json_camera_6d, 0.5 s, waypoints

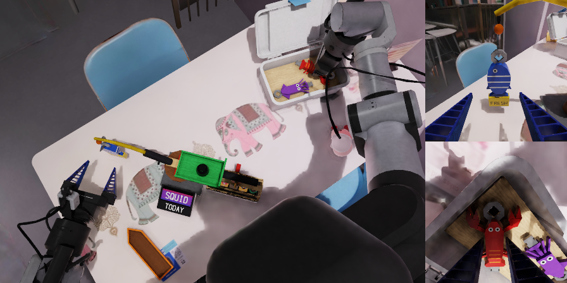R 332 -230 1036, 0 24 97, -38 90 -22, 37. L -305 70 880, 26 -88 40, 97 25 -6, 75. Camera 1014, 0 -24 -97
{"right": {"position": [0.332, -0.230, 1.036], "rotation": [0.923, 0.373, -0.095, -0.385, 0.896, -0.222], "gripper": 0.037}, "left": {"position": [-0.305, 0.070, 0.880], "rotation": [0.044, -0.398, -0.916, 0.965, 0.253, -0.064], "gripper": 0.075}}

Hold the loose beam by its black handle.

{"right": {"position": [0.320, -0.227, 0.979], "rotation": [0.926, 0.374, -0.056, -0.377, 0.895, -0.241], "gripper": 0.045}, "left": {"position": [-0.305, 0.070, 0.880], "rotation": [0.044, -0.398, -0.916, 0.965, 0.253, -0.064], "gripper": 0.075}}
